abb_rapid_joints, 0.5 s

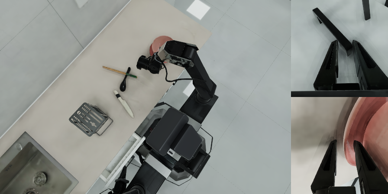R joints 14 118 -55 17 -39 -3, 324 -348 24, 16 -56 -81, 24 -78 58, 20. L joints 55 176 -31 -7 -54 -94, 103 316 -128, 35 -82 -46, 18 54 -82, 20. Camera 142 39 995, 12 -16 -98, -80 -60 0
T_ROB_R: MoveAbsJ [14.4,117.6,-55.2,16.9,-39.0,-2.5], vmax, fine, tool0;
T_ROB_R: g_MoveTo 19.9;
T_ROB_L: MoveAbsJ [55.1,176.4,-31.2,-6.5,-54.0,-93.8], vmax, fine, tool0;
T_ROB_L: g_MoveTo 19.7;

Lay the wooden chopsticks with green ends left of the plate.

T_ROB_R: MoveAbsJ [22.2,113.6,-69.0,25.1,-27.9,2.3], vmax, fine, tool0;
T_ROB_R: g_MoveTo 21.6;
T_ROB_L: g_MoveTo 0.0;
